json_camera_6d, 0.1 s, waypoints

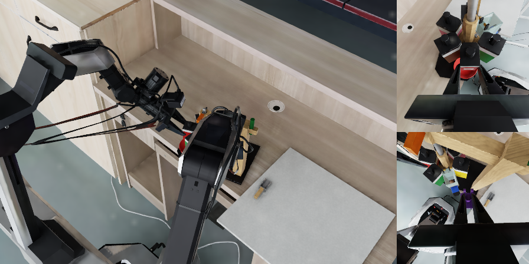R 71 48 1131, 6 0 100, 100 2 -6, 12. L -44 -10 1261, 76 57 30, -29 72 -63, 34. Camera 1073, 0 -66 -75
{"right": {"position": [0.071, 0.048, 1.131], "rotation": [0.015, -1.000, 0.001, 0.998, 0.015, -0.063], "gripper": 0.012}, "left": {"position": [-0.044, -0.010, 1.261], "rotation": [0.574, -0.390, -0.720, -0.295, 0.722, -0.626], "gripper": 0.034}}

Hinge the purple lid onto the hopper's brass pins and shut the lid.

{"right": {"position": [0.048, 0.025, 1.145], "rotation": [-0.126, -0.992, 0.004, 0.989, -0.125, 0.075], "gripper": 0.000}, "left": {"position": [-0.044, -0.011, 1.261], "rotation": [0.567, -0.392, -0.725, -0.305, 0.718, -0.626], "gripper": 0.000}}
